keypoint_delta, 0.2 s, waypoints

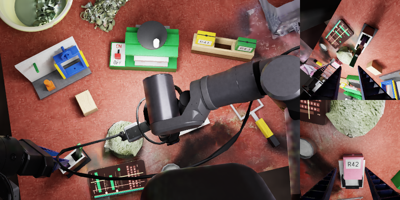R 40 1048 175, -1 100 -1, -38 1 92, 65. L -226 951 74, 48 88 0, -76 42 49, 39. Camera 1120, 0 97 23, 100 0 0

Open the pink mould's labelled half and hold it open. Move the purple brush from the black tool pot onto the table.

R497500500506500500501499508 L481498502511499479522480501
